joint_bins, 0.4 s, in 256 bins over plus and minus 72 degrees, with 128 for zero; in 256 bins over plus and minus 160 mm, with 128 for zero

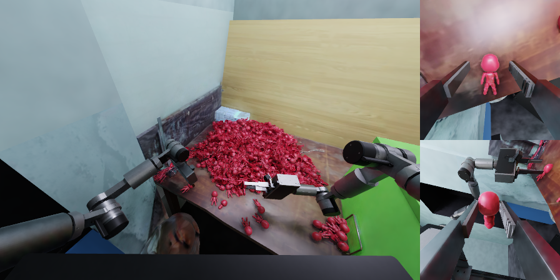R joints -16 80 -82 -66 -100 90 -93, 481 -149 209, 4 100 6, 21 5 -98, 29. L joints -130 -104 134 -59 -19 86 5, 614 112 43, 13 -15 -98, -76 -65 0, 55. Torso joints 577. Base. Camera 141 0 720, 78 0 -63, 1 -100 0

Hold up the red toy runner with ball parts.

128 128 128 128 128 128 128 0 130 127 128 134 129 122 129 145 128 128 128 128
